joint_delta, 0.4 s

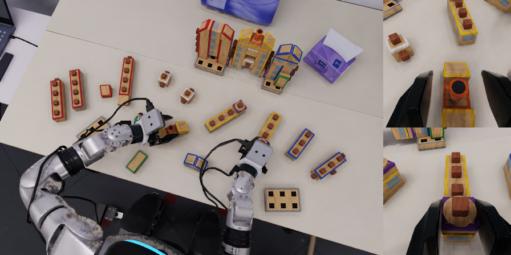R joints -21 -4 11 -2 19 36 -27, 401 -116 46, 91 -8 -40, -9 -100 -1, 31. L joints -23 63 -34 -8 -54 18 -16, 331 129 68, 63 -60 -50, -69 -72 0, 48. Camera 137 -22 857, 26 12 -96, 43 -90 0

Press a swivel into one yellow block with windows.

R511498504522499498503469 L500500500500500500500501
